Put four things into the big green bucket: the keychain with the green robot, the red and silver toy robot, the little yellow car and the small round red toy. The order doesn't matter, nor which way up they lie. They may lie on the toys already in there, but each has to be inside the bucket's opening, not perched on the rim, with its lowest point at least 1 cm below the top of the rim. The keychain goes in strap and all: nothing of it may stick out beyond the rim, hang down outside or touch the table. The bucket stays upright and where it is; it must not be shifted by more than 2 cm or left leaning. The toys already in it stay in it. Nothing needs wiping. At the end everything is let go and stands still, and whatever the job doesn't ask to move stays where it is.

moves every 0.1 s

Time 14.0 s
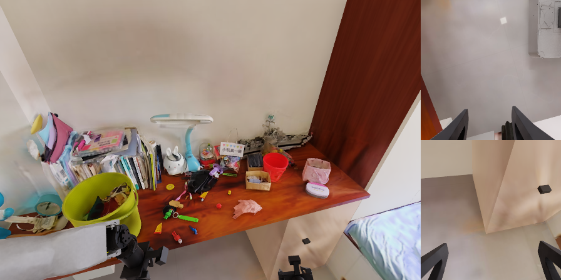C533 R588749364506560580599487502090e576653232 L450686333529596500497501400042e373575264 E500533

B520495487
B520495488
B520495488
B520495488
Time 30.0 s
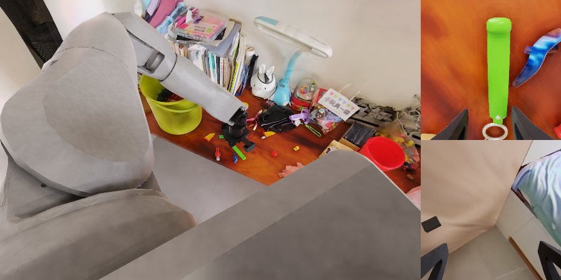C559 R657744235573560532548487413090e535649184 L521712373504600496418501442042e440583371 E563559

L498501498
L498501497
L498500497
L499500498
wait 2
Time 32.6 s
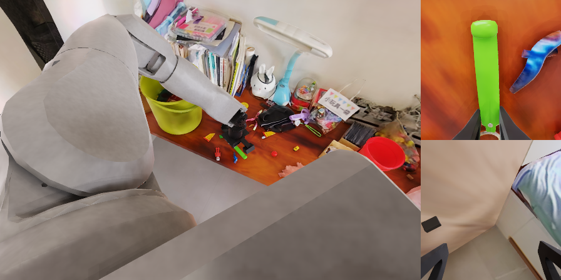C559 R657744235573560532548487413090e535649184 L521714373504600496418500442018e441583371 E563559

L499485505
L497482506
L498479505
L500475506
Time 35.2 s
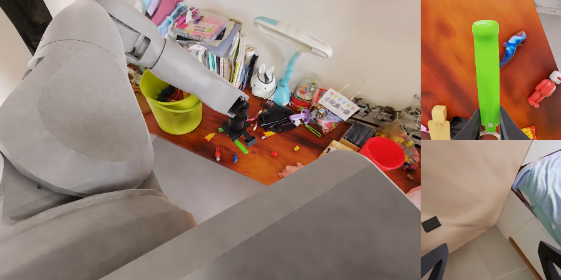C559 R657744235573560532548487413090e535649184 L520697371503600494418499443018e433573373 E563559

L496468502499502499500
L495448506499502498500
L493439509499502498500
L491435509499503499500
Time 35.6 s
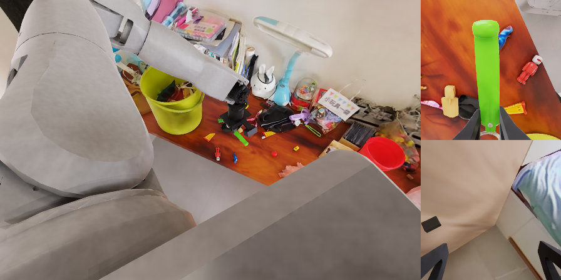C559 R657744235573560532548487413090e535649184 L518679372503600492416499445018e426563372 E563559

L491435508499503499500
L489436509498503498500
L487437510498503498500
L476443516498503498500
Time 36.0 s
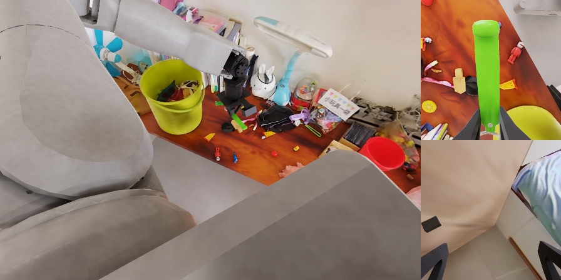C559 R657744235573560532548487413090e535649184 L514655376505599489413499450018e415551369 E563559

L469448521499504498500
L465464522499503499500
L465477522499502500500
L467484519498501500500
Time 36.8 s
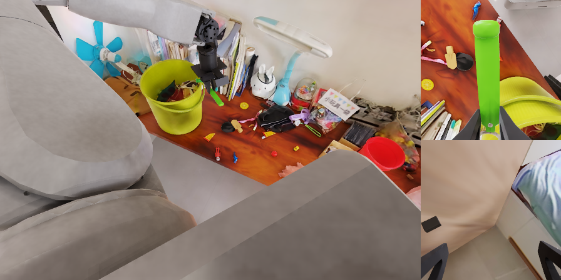C559 R657744235573560532548487413090e535649184 L493639388507599485409499458018e400536360 E563559

L472496517
L474497516499500500500e489495491
L471498517498501500500e489495490
L469498519498502499500
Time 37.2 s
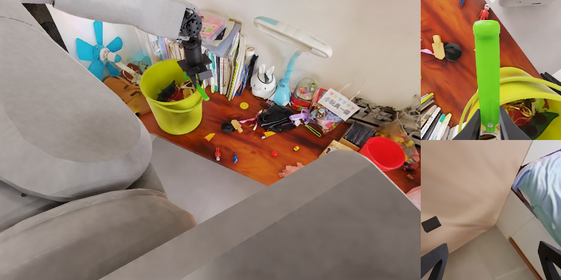C559 R657744235573560532548487413090e535649184 L482639394506598482409498459018e395534356 E563559

L479495516
L474496517500500500500
L471498517499501499500
L467499519499502499500
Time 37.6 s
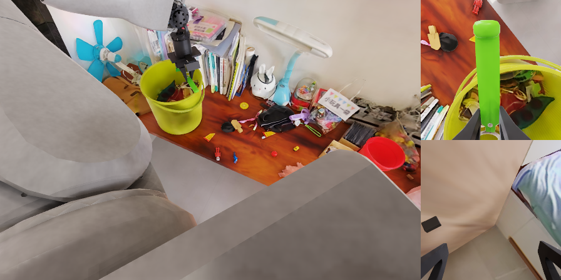C559 R657744235573560532548487413090e535649184 L473638401508598481408500461018e393531353 E563559

L474499515
L474497516500500500500
L475498515499501499500
L476499513
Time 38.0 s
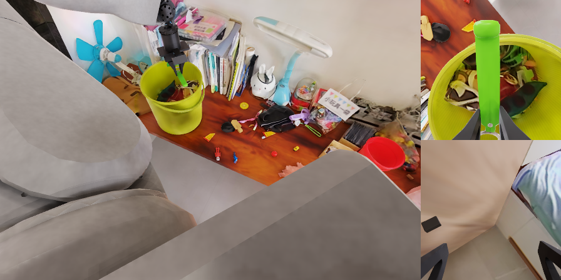C559 R657744235573560532548487413090e535649184 L463637408509598481407501463018e391530351 E563559

L478500512499501500500
L483499508
L487499506
L489499505
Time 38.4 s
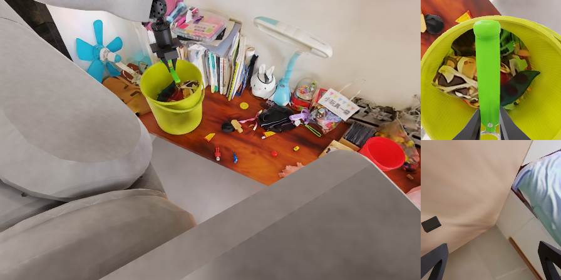C559 R657744235573560532548487413090e535649184 L457636412508598481407501463018e391530351 E563559

L490500504
L492500503
L491500503499501500500
L491500503
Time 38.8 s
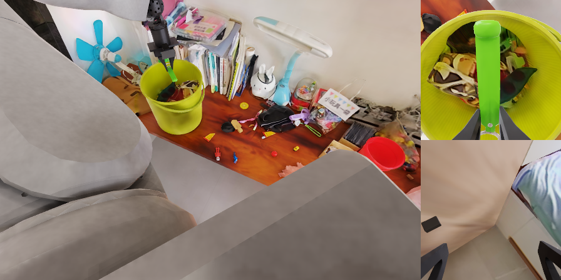C559 R657744235573560532548487413090e535649184 L455636413508598480407501464018e390529351 E563559

L491500503
L494500501
L497500499
L498500499
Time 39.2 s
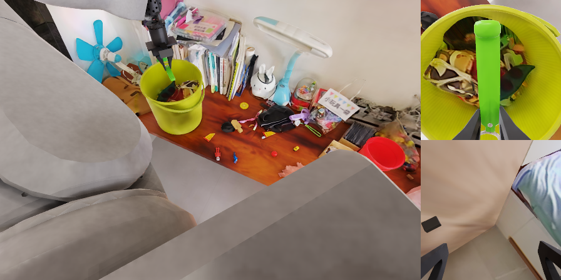C559 R657744235573560532548487413090e535649184 L453636414508598480407500464018e390529350 E563559

L498500499
L498500499
hold
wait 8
L500510503
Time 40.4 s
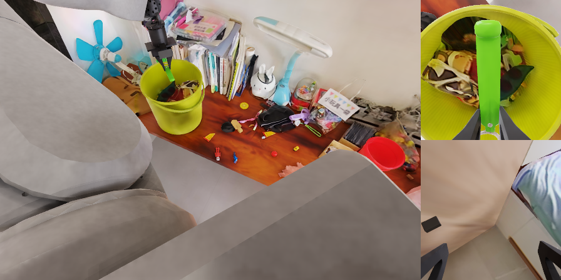C559 R657744235573560532548487413090e535649184 L453637414509598480407501464018e391530351 E563559

L500522507
L499533507
L506538503
L507524500
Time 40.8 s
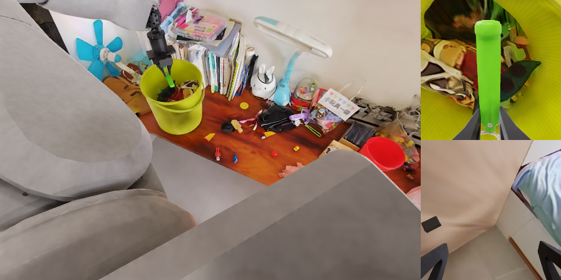C559 R657744235573560532548487413090e535649184 L451649417508598480407500463018e394534354 E563559

L505524499
L503529500
L501522501
L500526497e515504512
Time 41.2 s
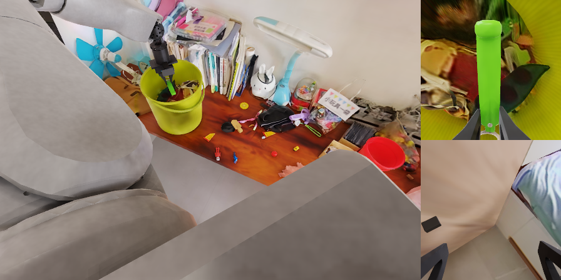C559 R657744235573560532548487413090e535649184 L450658417508598480407500464018e398538358 E563559

L504528499e518506514
L502526499e516505512
L498529495
L498524496
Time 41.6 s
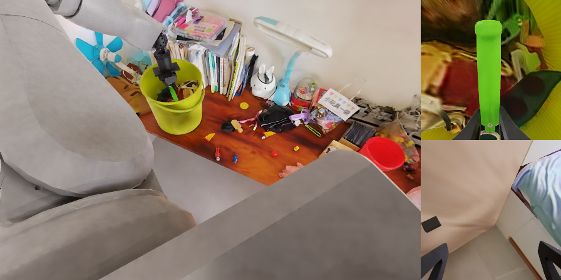C559 R657744235573560532548487413090e535649184 L451668416508597479407500464018e403540362 E563559

L502520499
L502515502
L504509501
L504508500
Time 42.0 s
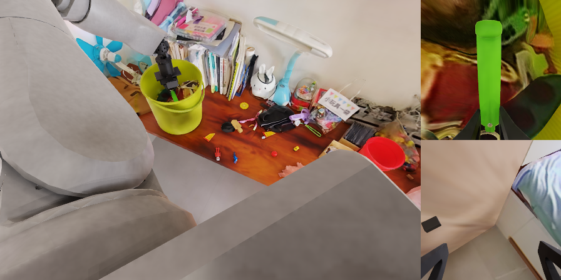C559 R657744235573560532548487413090e535649184 L452673417508597479407501464017e405543363 E563559

L502507500
L501508500
L501508499e508500505
L502508499e508501505
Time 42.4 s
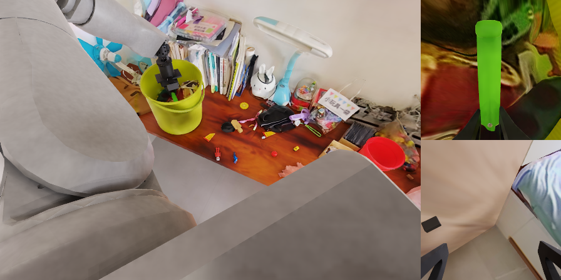C559 R657744235573560532548487413090e535649184 L452675417509598480407501464017e406544364 E563559

L499510498
L496509496
L497505496499500501519
L501500500500500500519
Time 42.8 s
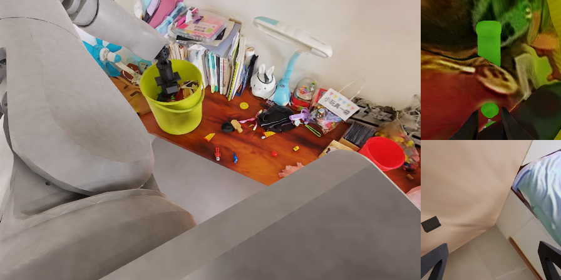C559 R660744229574560531547487413090e538649180 L456678412507597479406499466028e412545362 E563559

L503499501500500500514
L503499501
L503499500
L503499500
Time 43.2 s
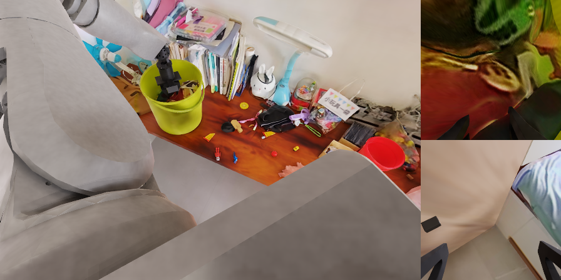C559 R660744229574560531547487413090e538649180 L456678413507597479406499466035e412545362 E563559

hold
hold
hold
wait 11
L499484502
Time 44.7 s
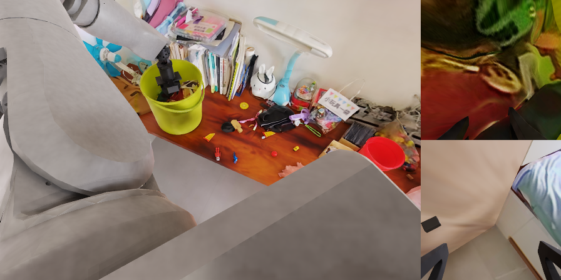C559 R660744229574560531547487413090e538649180 L457678412507597478406499466035e412544362 E563559

L498469504
L496451509
L493439513
L495434512
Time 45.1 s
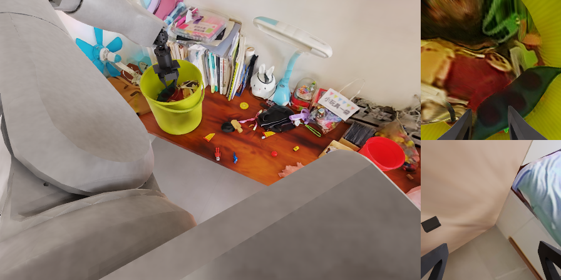C559 R660744229574560531547487413090e538649180 L456661415506597478406498465035e408536358 E563559

L497435507
L511447488502502499514
L522458472503504499514
L526477464502504500509
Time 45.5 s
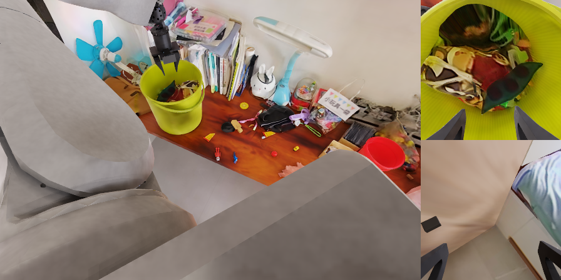C559 R660744229574560531547487413090e537649180 L461642410507598481405500467048e402525352 E563559

L525492466501504500500
L523498469502504500500
L514498479
L516497478501502500500
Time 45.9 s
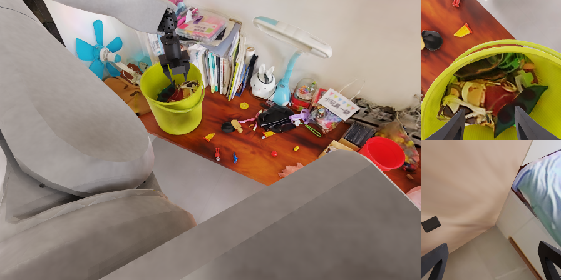C559 R660744229574560531547487413090e537649180 L470642398505598482404500472049e401524351 E563559

L519497476502502500500
L523497473502503500500
L518498477501503500500e497503499
L517498479501503500500e498504499
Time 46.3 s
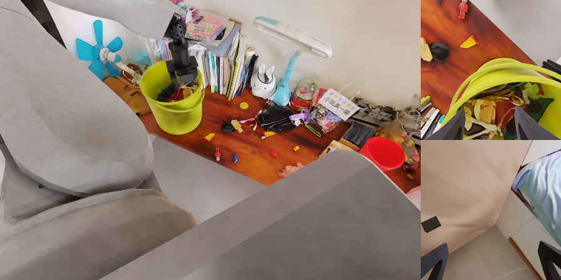C559 R660744229574560531547487413090e537649180 L477641390504599484403500474049e400524351 E563559

L521498477502503499500
L524500471502503500500
L519500476
L518505477501503500500
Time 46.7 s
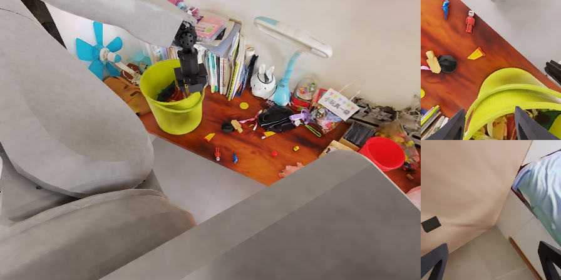C559 R660744229574560531547487413090e537649180 L484642381504599487403500477049e401526352 E563559

L518509476502504500500
L522512471502504500500
L518509475500503499500
L516514479501504499500
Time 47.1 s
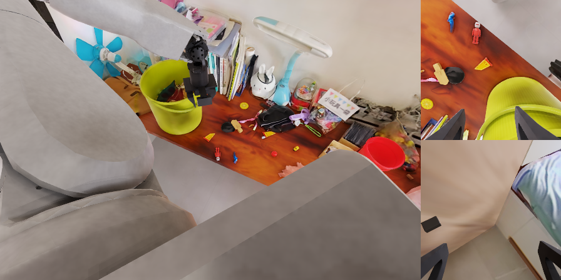C559 R660744229574560531547487413090e537649180 L492645372504599489402502482049e404530355 E563559

L514521481502504500500
L515526479502504501500
L512520480500503501500
L511523483500503500500
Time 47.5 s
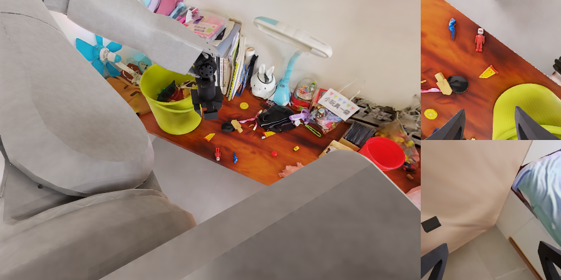C559 R660744229574560531547487413090e537649180 L497654366502600492401501485049e408536359 E563559

L509529488501503500500
L507535488502503500500
L506526488
L505526490500503500500
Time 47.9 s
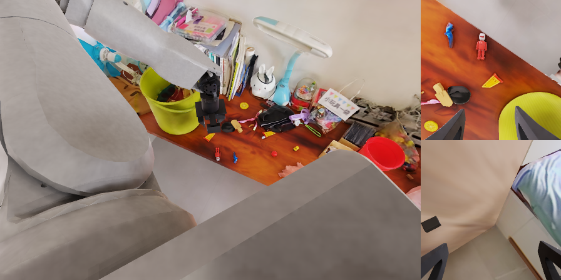C559 R660744229574560531547487413090e537649180 L500665363502600494401501489049e413544362 E563559

L505530492501503500500
L505536493502503501500
L504527491
L505527490500503500500
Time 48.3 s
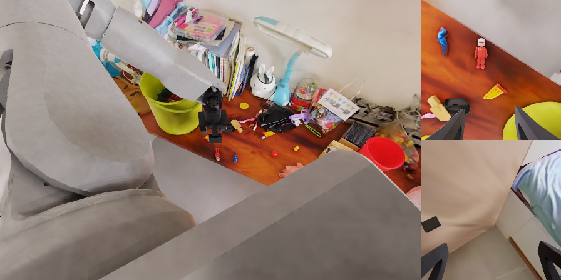C559 R660744229574560531547487413090e537649180 L501676361501600496400500492049e418552365 E563559

L506531492501503499500
L505537493502503500500
L502528491
L503525490500503500500
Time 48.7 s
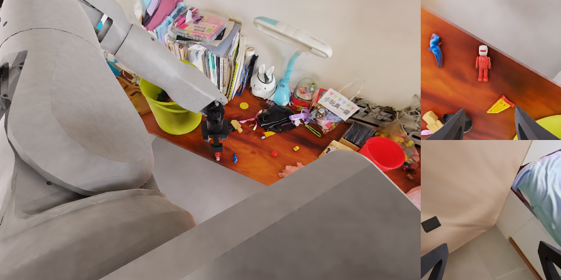C559 R660744229574560531547487413090e537649180 L503688359501600498400500495049e423560366 E563559

L505525492
L504525495501502500500
L503522494501502501500
L502516494
